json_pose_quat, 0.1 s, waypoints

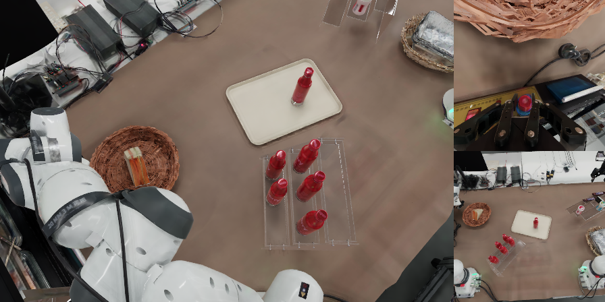R 624 265 75, -26 52 -81, -95 0 31, 33. Camera 147 10 1018, 28 -26 -92, -66 -75 0
{"arm": {"position": [0.624, 0.265, 0.075], "rotation": [0.084, -0.643, 0.702, 0.295], "gripper": 0.033}}

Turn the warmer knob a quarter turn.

{"arm": {"position": [0.625, 0.269, 0.076], "rotation": [-0.033, -0.592, 0.706, 0.387], "gripper": 0.000}}
